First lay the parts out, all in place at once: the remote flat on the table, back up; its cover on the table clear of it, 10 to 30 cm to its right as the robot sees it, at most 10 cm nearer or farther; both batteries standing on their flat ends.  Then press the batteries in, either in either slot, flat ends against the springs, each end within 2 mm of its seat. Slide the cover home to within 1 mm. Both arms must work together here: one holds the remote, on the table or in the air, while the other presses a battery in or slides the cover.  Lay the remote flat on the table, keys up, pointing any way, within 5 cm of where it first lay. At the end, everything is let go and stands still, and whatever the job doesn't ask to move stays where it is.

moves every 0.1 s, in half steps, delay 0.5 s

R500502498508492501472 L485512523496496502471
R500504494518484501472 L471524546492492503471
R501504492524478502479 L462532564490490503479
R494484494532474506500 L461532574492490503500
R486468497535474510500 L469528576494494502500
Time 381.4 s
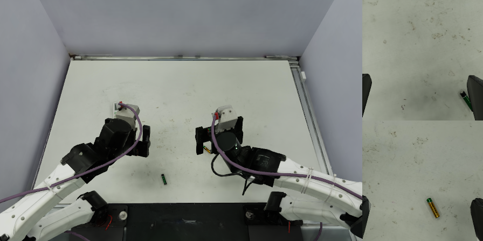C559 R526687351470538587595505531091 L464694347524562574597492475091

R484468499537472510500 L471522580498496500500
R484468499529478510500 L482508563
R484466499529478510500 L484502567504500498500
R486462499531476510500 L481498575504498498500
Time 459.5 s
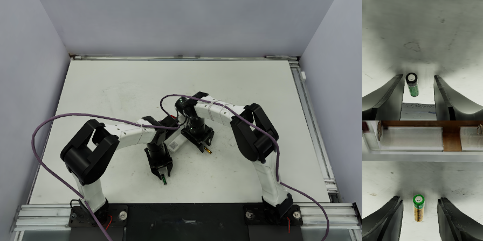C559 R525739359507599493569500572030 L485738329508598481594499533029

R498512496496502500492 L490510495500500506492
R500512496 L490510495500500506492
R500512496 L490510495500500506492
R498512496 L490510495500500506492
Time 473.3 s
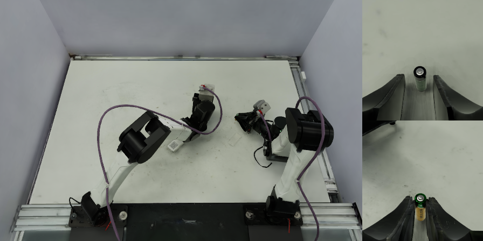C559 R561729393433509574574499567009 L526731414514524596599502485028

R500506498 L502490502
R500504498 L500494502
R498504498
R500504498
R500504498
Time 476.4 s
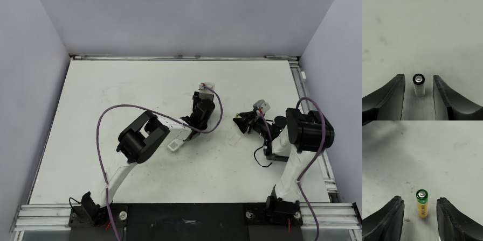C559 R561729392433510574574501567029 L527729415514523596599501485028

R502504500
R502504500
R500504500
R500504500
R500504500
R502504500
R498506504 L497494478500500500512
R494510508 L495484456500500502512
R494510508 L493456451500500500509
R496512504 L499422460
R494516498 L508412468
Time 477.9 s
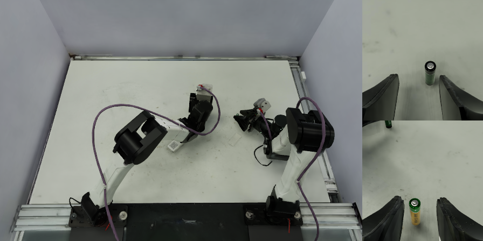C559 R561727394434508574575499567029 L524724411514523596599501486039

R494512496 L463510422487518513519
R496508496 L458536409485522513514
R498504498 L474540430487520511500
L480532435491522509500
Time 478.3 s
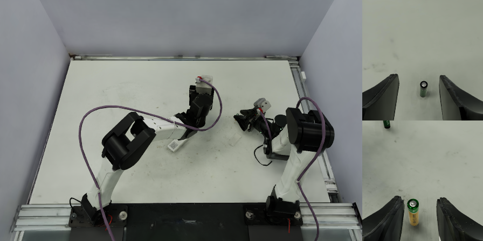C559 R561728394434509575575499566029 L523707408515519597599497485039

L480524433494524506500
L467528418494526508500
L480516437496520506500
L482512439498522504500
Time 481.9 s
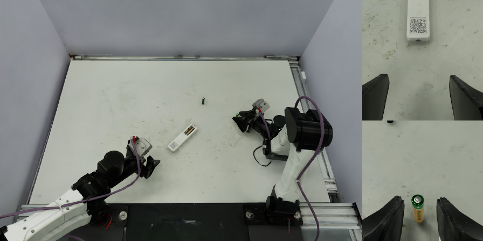C559 R560730394433510574574501567029 L478713340566534567572499430058

L496526494494502508500
L498512496
hold
hold
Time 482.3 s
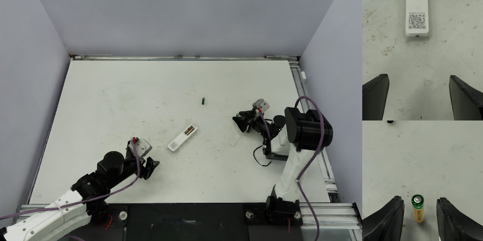C559 R560730394433510574574501567029 L477714340565537566571499430058

L502496502
hold
hold
L502496502
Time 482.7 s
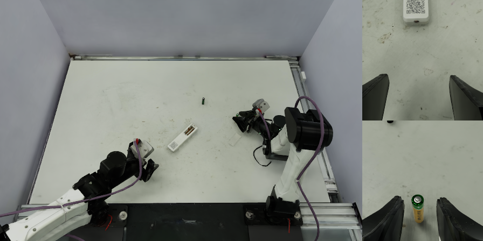C559 R560730394433510574574501567029 L477718339564542564571499429058

L502496502
L502496502
L502496502
L502496502
R500500500500500500472 L502496502
R500500500500500500472 L502496502
R500500500500500500482
R500500500500500500492
R502500500500500500492
R500500500500500500492
hold
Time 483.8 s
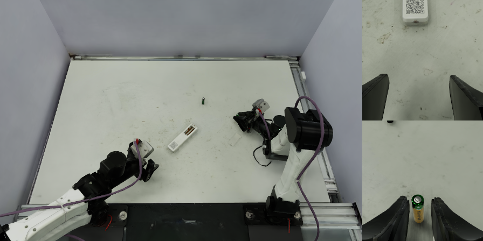C559 R560730394433510574574501567014 L477718339565541564571499429058

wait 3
R502466500
R500432500
R490402495500494494492
R481388491503486488492
R461430480497474480492
R448478473492464471492
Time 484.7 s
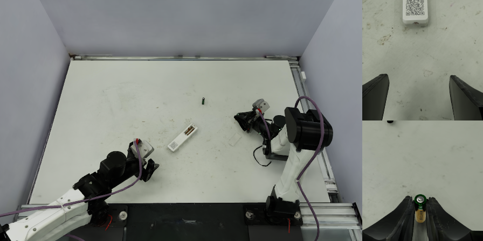C559 R560730394433510574574502567009 L477718339565541564571499429058

R440520464486458465492
R439536458486454461492
R441528456492452461492
R441516456499450460492
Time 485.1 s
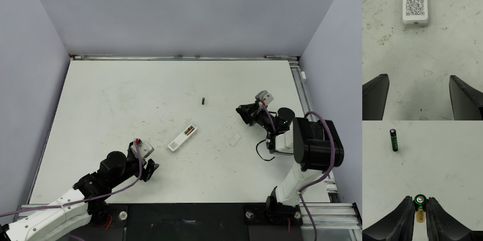C559 R558710394431508572572494570009 L477718339565541564571499429058

R441512454500450462492
R441512454500448462492
R443512450498448462492
R445512450498448462492
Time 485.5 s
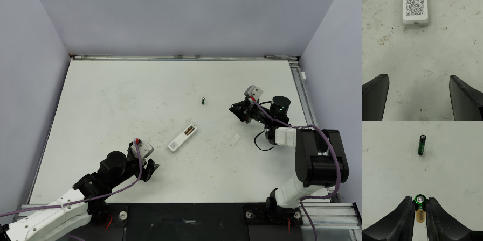C559 R549711390421523556555488583009 L477718339565541564571499429058

R447518451496450462492
R451530451495452460492
R453540449493454457492
R457540449493454457492
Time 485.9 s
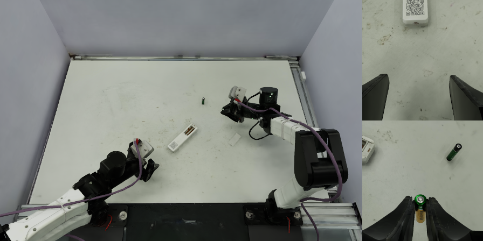C559 R539711387415537538531478592009 L477718339565541564571499429058

R457534451493452457492
R459530453493452457492
R461528453493452457492
R463530450493454457492
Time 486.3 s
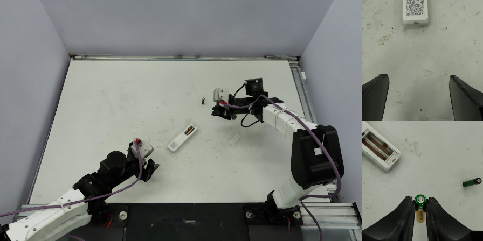C559 R529709382416551518505473596009 L477718339565541564571499429058

R465530450493454457492
R467528450493454455492
R469526452493452455492
R471524452493452455492
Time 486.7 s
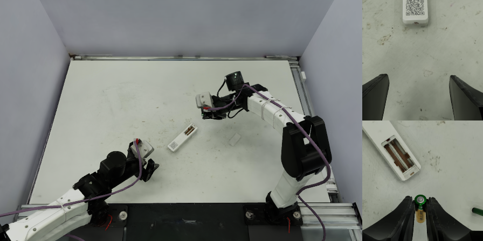C559 R519710378424565501478473594009 L477718339565541564571499429058

R473530452491452455492
R477536450489454453492
R497552458487464459492
R516562465484476465492
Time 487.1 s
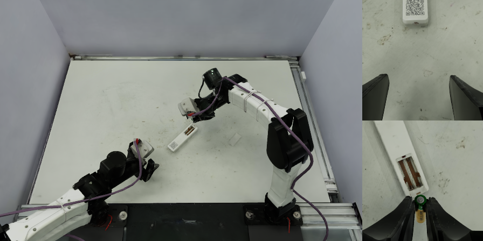C559 R509711374438578487453477585009 L477718339565541564571499429058

R532564474482486473492
R529554484485492479492
R521538491489494485492
R520530495491496489492
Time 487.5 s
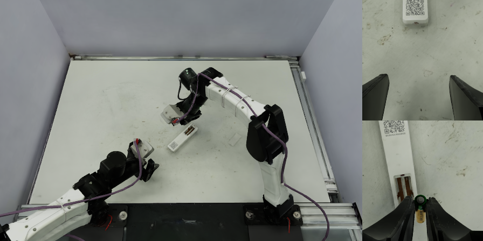C559 R500713370456587477433485573009 L477718339565541564571499429058

R522526497493496492492
R522528499492496494492
R522532499490496493492
R522536499490496493492
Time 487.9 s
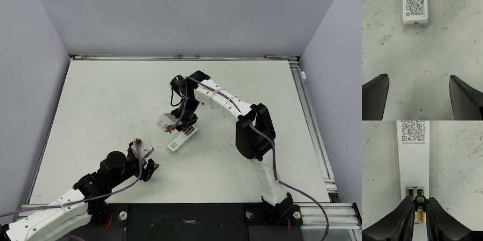C559 R502720368466589471428496570009 L477718339565541564571499429058

R524538502490498493492
R524534500490498495492
R520528497492498496492
R518528495492498496492
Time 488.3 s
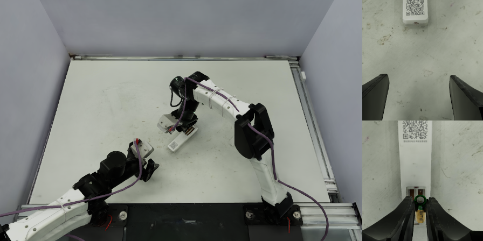C559 R502721368467590471427496569009 L477718339565541564571499429058

R516526493492498496492
R516524493492498496492
R516522493490498495492
R514520495492498496492
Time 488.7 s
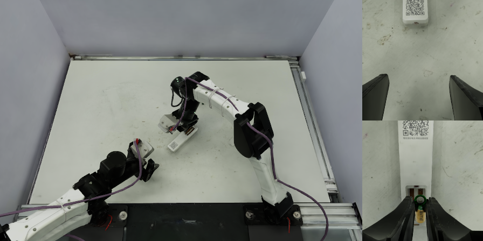C559 R503723369468590470427497569009 L477718339565541564571499429058

R512516495492500496492
R508508493494500498492
R505500490
R503498490
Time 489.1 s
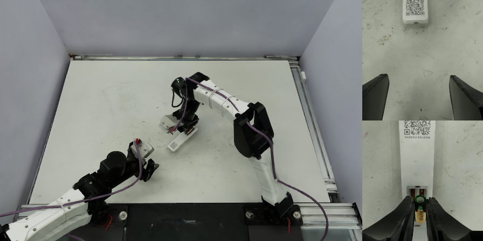C559 R503724369468590469427497568009 L477718339565541564571499429058

R502496492
R500496494
R498494496
R496494498
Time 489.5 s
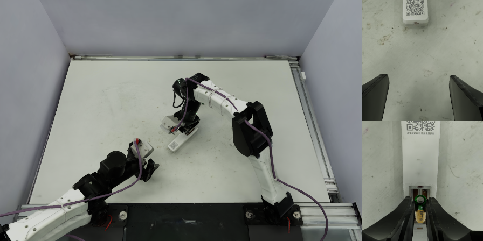C559 R505726369469590468427499568009 L477718339565541564571499429058

R496492500
R496494500
R496494500
R498494502
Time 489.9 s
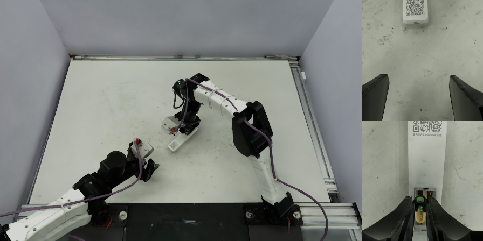C559 R505727368470589466427501568009 L477718339565541564571499429058

R498494502
R498494502
R498494502
R502502506
R505512510
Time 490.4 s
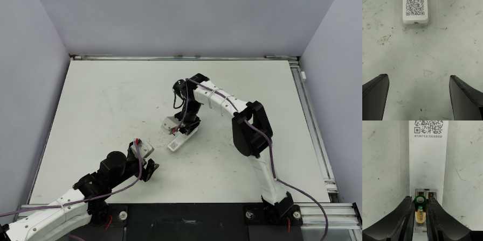C559 R505727368470589466427501568009 L477718339565541564571499429058

R505512510
R507518512
R505520516
R505522518
R505524520
R505528520
R505530518
R503530516
R501528514
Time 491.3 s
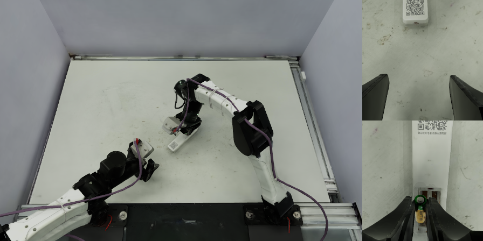C559 R507728369470589466427502569009 L477718339565541564571499429058

R499526512
R499526510
R499526508
R499524508
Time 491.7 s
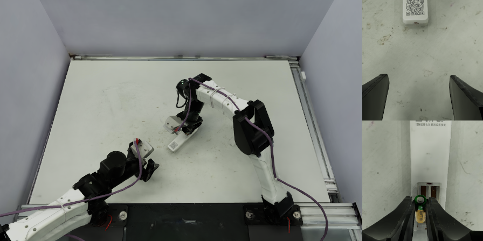C559 R508729370469589466427501569009 L477718339565541564571499429058

R502520504
R502512504
R500502502
hold
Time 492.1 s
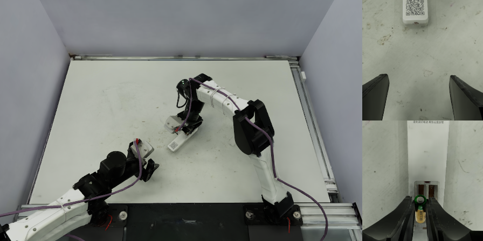C559 R507729371469589467427500568009 L477718339565541564571499429058

hold
R500496502500500498514
R500494502500500498511
R500494502500500498510
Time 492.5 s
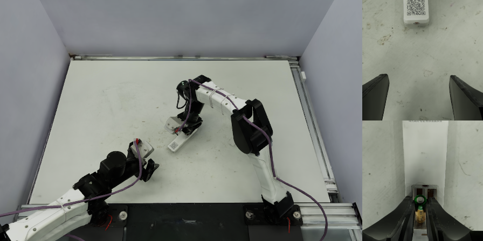C559 R508732371469589466427501568009 L477718339565541564571499429058

R500492502
R500462502
R500432502500502498500
R502432500
R506436494496518494500
R511450487491534489500
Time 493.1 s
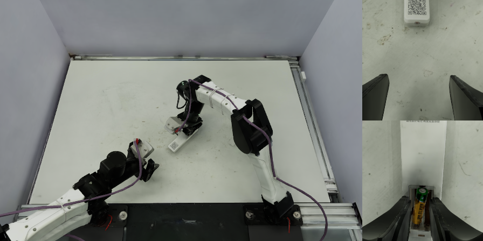C559 R508732371469589466427501568016 L477718339565541564571499429058

R511454487489550487500
R506452492491558487500
R502450496493564488500
R500450500497564490500
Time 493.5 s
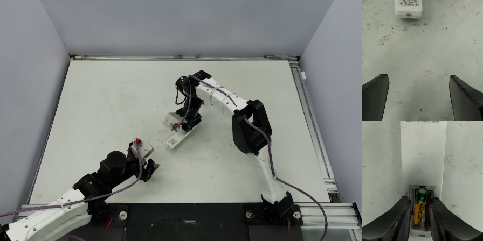C559 R506727373468589468427498568016 L477718339565541564571499429058

R498450502499566490500
R498448502501566490500
R496448504501566492500
R494448506501566492500
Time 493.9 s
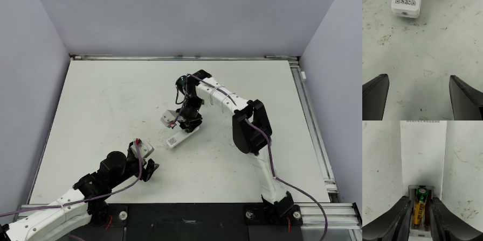C559 R508726372468589467441508580016 L477718339565541564571499429058

R494450508502566492519
R494452508502566492519
R496452506502564492516 L519512519
R496452508502562492500 L538524538
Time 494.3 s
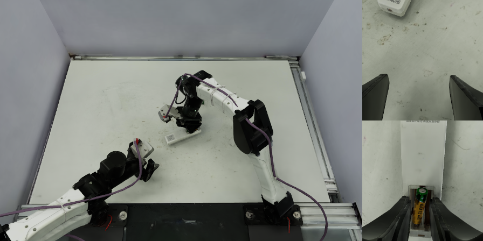C559 R508726371467590473469517594016 L477718339565541564571499429058

R494454508504552494500 L543524545
R494456508506546496500 L555512556506500492500
R494456506506542496500 L564482564517500483500
R494456506508538499500 L572468571521500479500
